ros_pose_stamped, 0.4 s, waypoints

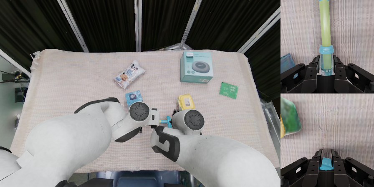R 423 -169 26, 15 1 -99, -99 -7 -15, 18. L 422 14 26, 10 0 -100, -99 -1 -10, 25. Camera 254 2 867, 36 3 -93, 7 -100 0
right_pose: {position: {x: 0.4230, y: -0.1695, z: 0.0260}, orientation: {x: -0.729, y: 0.680, z: -0.052, w: 0.056}}
right_gripper: {position: 0.0182}
left_pose: {position: {x: 0.4217, y: 0.0140, z: 0.0259}, orientation: {x: -0.709, y: 0.703, z: -0.036, w: 0.035}}
left_gripper: {position: 0.0253}

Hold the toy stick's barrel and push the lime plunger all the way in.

right_pose: {position: {x: 0.4164, y: -0.1535, z: 0.0334}, orientation: {x: -0.726, y: 0.684, z: -0.051, w: 0.059}}
right_gripper: {position: 0.0181}
left_pose: {position: {x: 0.4209, y: 0.0139, z: 0.0276}, orientation: {x: -0.708, y: 0.705, z: -0.036, w: 0.035}}
left_gripper: {position: 0.0000}
